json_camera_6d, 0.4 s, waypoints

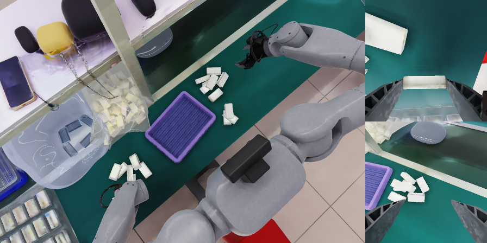R 249 -280 992, -49 -3 87, 46 -86 22, 82. L -270 353 993, -38 39 84, 45 87 -21, 68. Camera 1089, 0 -23 -97
{"right": {"position": [0.249, -0.280, 0.992], "rotation": [-0.746, -0.506, -0.433, 0.456, -0.862, 0.222], "gripper": 0.082}, "left": {"position": [-0.270, 0.353, 0.993], "rotation": [0.810, -0.294, 0.508, 0.446, 0.871, -0.207], "gripper": 0.068}}

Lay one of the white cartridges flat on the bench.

{"right": {"position": [0.249, -0.280, 0.992], "rotation": [-0.746, -0.506, -0.433, 0.456, -0.862, 0.222], "gripper": 0.082}, "left": {"position": [-0.269, 0.356, 0.998], "rotation": [0.807, -0.299, 0.509, 0.452, 0.867, -0.209], "gripper": 0.083}}
